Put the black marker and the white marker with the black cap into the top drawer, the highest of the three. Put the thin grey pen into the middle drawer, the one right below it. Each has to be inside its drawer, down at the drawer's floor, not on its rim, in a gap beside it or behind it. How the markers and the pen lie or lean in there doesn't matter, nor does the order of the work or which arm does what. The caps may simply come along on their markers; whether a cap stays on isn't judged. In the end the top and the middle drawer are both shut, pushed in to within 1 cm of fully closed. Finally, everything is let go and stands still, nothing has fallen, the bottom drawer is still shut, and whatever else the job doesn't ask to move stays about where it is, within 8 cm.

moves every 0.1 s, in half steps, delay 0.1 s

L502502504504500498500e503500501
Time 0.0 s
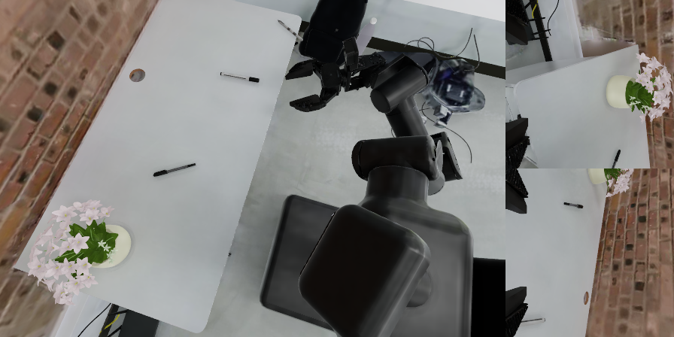C573 R524662358404527491490499600083e629669296 L472663178434558548557498582082e570660123

L503508516515502494500e511502506
L508518534529502485500e523502512
L510528544542502477500e534500518
L513538549553500472500e544500526
L511546545560494467500e554500533
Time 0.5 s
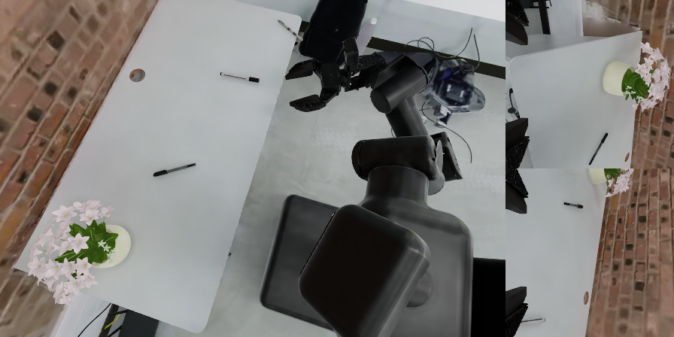C573 R524662358404527491490499600083e629669296 L473666185441552562557473578082e575660127

L514556542565488465500e560494537
L515566535567484464500e565490544
L519582524564478461500e566486547
L524590520560474463500e563482549
L533596516554470463500e564476551
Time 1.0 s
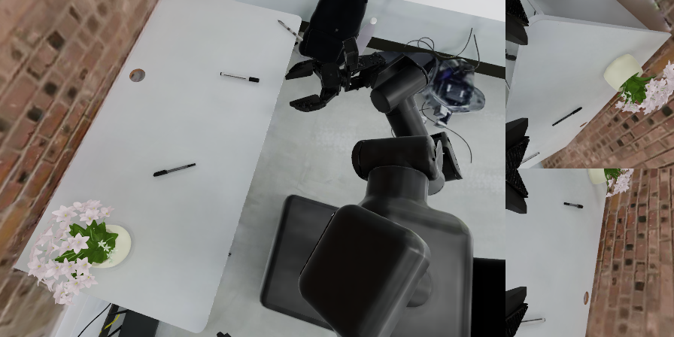C573 R524662358404527491490499600083e629669296 L475680193442528577532422553082e589658137

L543598514547470467500e559474551
L548592516537472471500e551474547
L548580516528476475500e539476540
L541558515522482480500e528480529
L527536508512490488500e516488517
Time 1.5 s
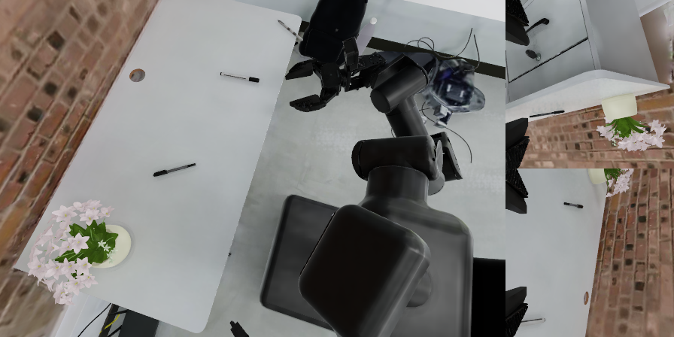C573 R524662358404527491490499600083e629669296 L484701197430519569501404527082e602653148

L512516503505496496500e506496508
L503504501
hold
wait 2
L496508502502498499500e498506501
L484526507508492499500e490518502
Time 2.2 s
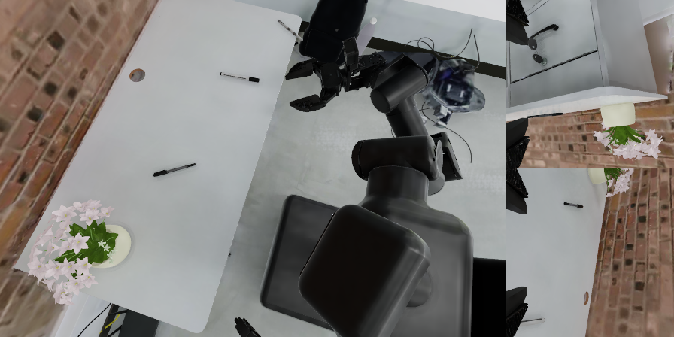C573 R524662358404527491490499600083e629669296 L487704197428519567497403524082e603652150

L469550518514484498500e479536507
L464574538517482495500e472550510
L468592557518482490500e464556513
L479602572515484489500e460558513
L496602585510490489500e459554516
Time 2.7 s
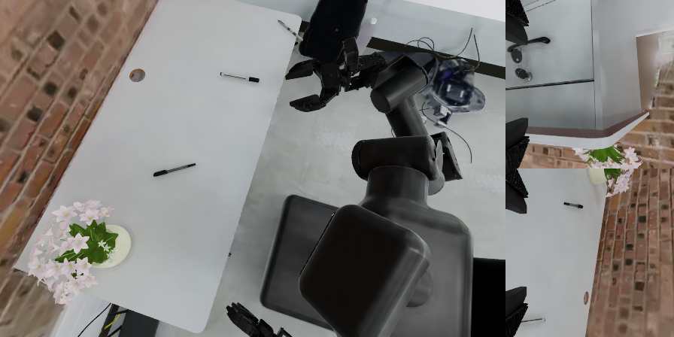C573 R524662358404527491490499600083e629669296 L479721204420515557490401511082e598661152

L507590586507494491500e463546514
L510570572503498492500e468536512
L511542550e479522507
L503516523e490510502
L501504506
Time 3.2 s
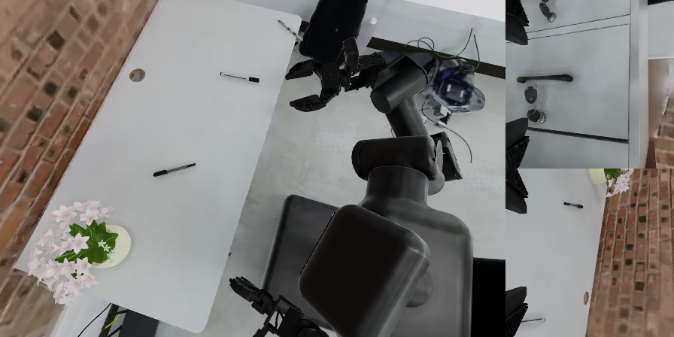C573 R524662358404527491490499600083e629669297 L481739219418519554482402507082e590670155

hold
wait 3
R492502506498500501500e498500510
R470504522492502501500e489502535
R440512543484506498500e477504571
R416522557480508494500e463500601
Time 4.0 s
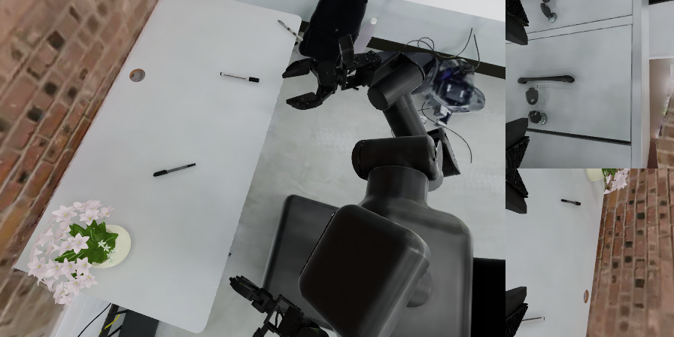C573 R520662361404526492492503600083e627669302 L481739220418518555483402507082e590670155

R399536564478508485500e451490622
R395552563479508477500e438476634
R403562562485510465500e429460633
R422568562492512456500e426446626
R450562565501512452500e429432612
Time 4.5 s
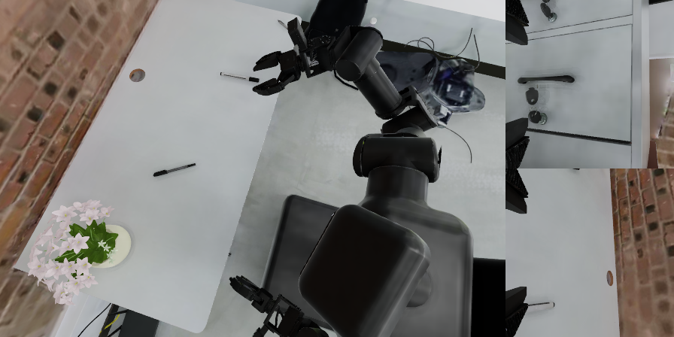C573 R496674377411545496505519598083e614663332 L481739220418518555483402507082e590670155

R479552568507514451500e436426593
R500538565511514456500e448430571
R512522553513510464500e461442550
R513510534508506479500e477464527
R506504513503504492500e491486510
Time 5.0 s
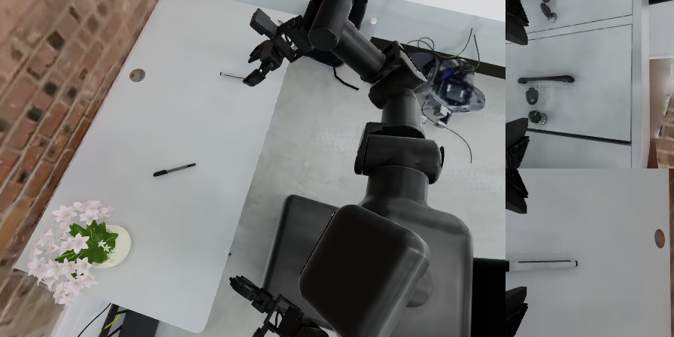C573 R494684392433574509520506598083e601648352 L481739220418518555483402507082e590670155

R502504504
hold
hold
hold
hold
R495508504500498496464 L489504505500496500460
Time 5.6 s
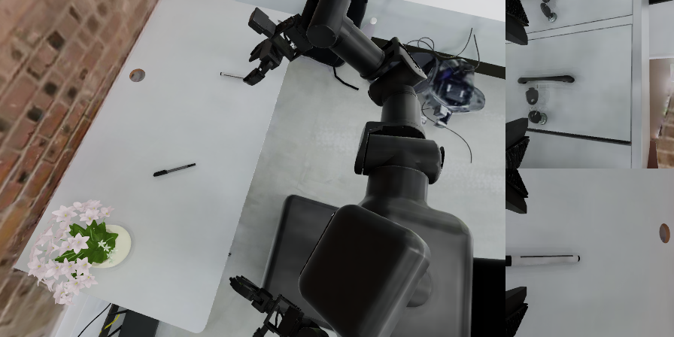C573 R494684394435575510522505597083e599645353 L481739220418518555483402507082e589671155

R491518508501498493464 L478506510498494501460
R489522509500500491467 L473508514498492501460e478518499
R489524509500500491480 L473508514498492501460e472518490
R487520510503498492494e490460517 L478510519498494501476
R489522509502498490500e491454519 L477508517501494502486
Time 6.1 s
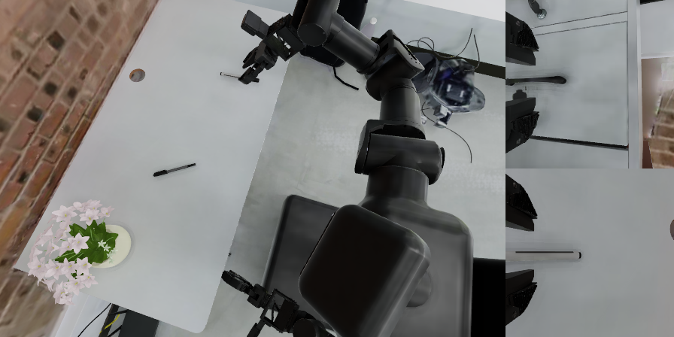C573 R491688395439579511521503598047e596642356 L475741222415518549484402508036e586674156

R494528511501500488500 L475510513499492503494e473520503
R493530509500500489500 L473508514499492503500e468520497
R492518508501500493500 L483504516
R496516506 L482504514
R495520502 L476506510
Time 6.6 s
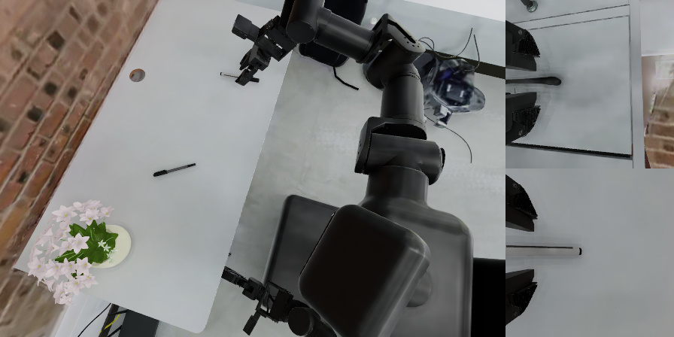C573 R489694398446583511521500598047e593634359 L469743225412517545485401508026e580678157

R496518502 L479504511e464514483
R498510501500500500460 L488502507500498500473e472508480
R498502501501500502460 L499502507499500498473
R500500500500500500462 L502502505501500497481
R499500498500500500481e503492501 L501500502500500500492
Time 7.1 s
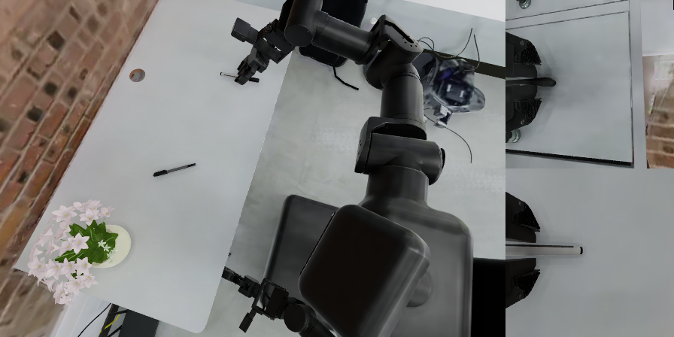C573 R488696398445583512521500598016e592634359 L466743226412517544485402508009e576680155

R499500498500500500488 L501500502500500500492
R503502501500500500488 L501500502500500500492
R501500502500500500488
R499488498 L513500499
R499476498 L522500495
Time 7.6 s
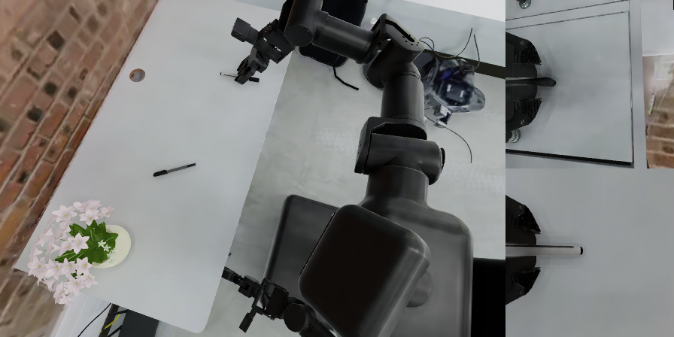C573 R488696398445583511521500598014e593633359 L466743226412517544485402508009e576680155

R499466503 L530500493
R496464502 L532500493e501488471
R496466500 L532500493e496488467
R496464500 L532500493
R496464502 L530500493
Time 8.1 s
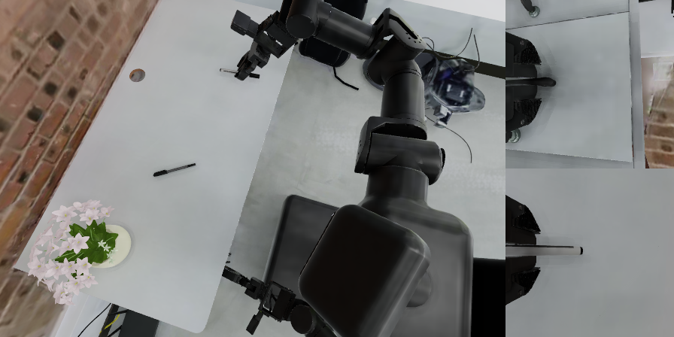C573 R489689398446583511521500598014e592631360 L472743224412517544485401508009e577678151

R496464502 L532500493
R498478501 L532500493
R498490501 L534500492e505488481
Re505484502 L534500492e501488478
Re505484502 L534500494
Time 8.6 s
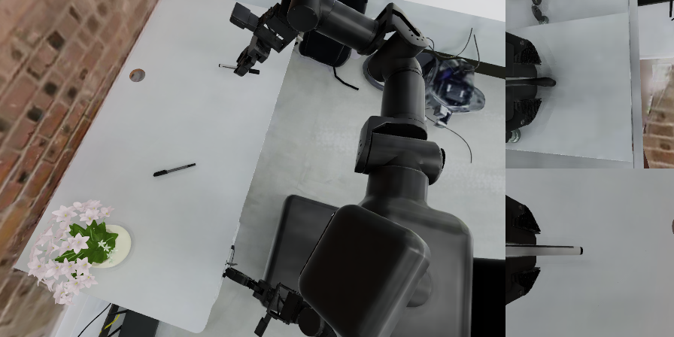C573 R488684397445583511521500598014e592628361 L479743222412517544485401508009e579675149

R502498504 L534500492
L534500492
L534500492
L526500495
L526500495
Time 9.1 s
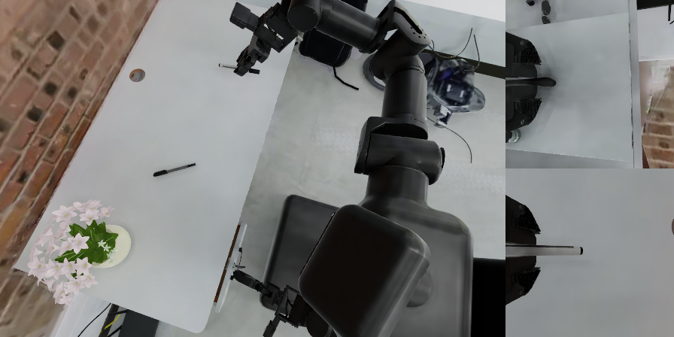C573 R489684398445583511521500598014e592627361 L486743220412517544485401508009e582672146

L530500493
L535500491e504486485
L534500492e504488485
L534500494
L534500492
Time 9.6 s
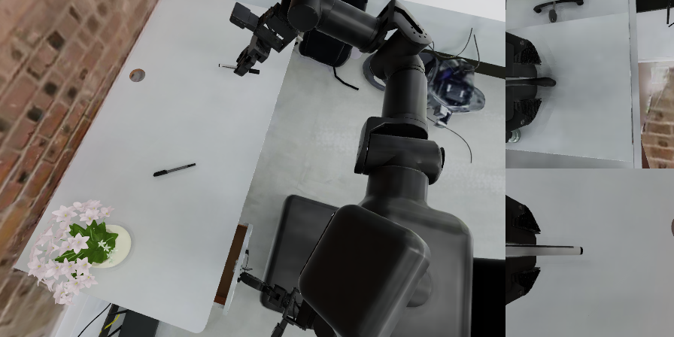C573 R488684398445583511520500598014e592626361 L493743218412517544485401508009e583670144

L534500492
Re503488501 L526500495
Re503488501 L526500495
L530500493
L535500491
